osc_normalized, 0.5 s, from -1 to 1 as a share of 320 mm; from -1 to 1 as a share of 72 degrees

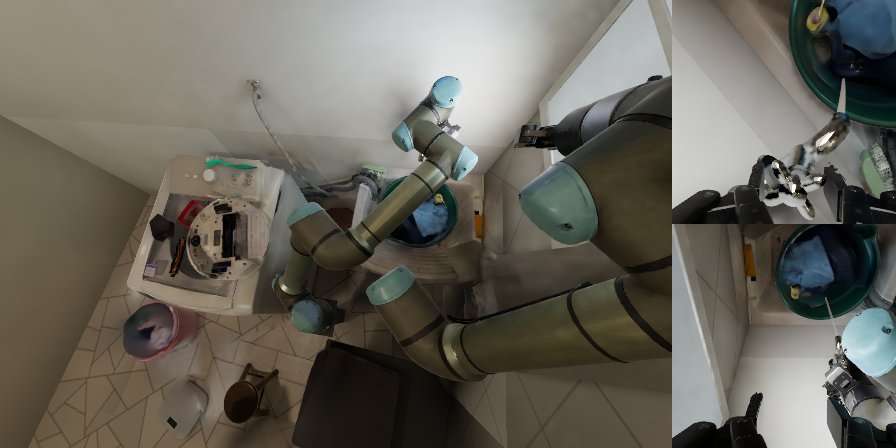R 406 -324 939, 53 -2 -85, 4 100 0, 50. L 692 -173 590, 31 -1 -95, -71 67 -23, 48. Camera 51 -45 1375, 32 19 -93, 15 -98 -15

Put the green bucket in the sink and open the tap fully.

[0.000, 0.000, 0.000, 0.000, 0.000, 0.000, -0.15, -0.001, 0.001, 0.000, 0.202, -0.008, -0.625, -0.50]
